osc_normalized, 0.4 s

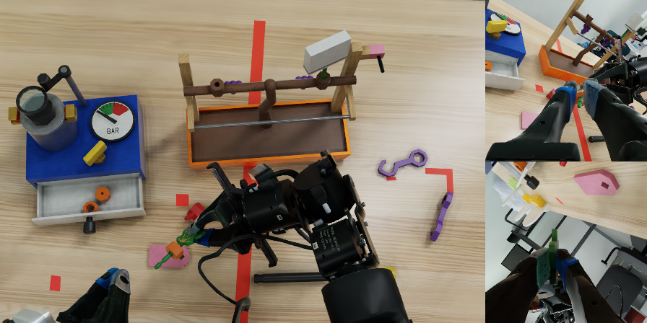R 228 62 100, -19 83 -52, -62 -51 -60, 4. L 158 145 156, 96 -27 -7, -18 -79 59, 7. Camera 54 -15 910, 33 2 -94, 6 -100 0

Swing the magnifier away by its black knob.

[0.000, 0.000, 0.000, 0.000, 0.000, 0.000, 1.00, 0.174, 0.163, 0.211, 0.183, 0.158, 0.142, 0.86]
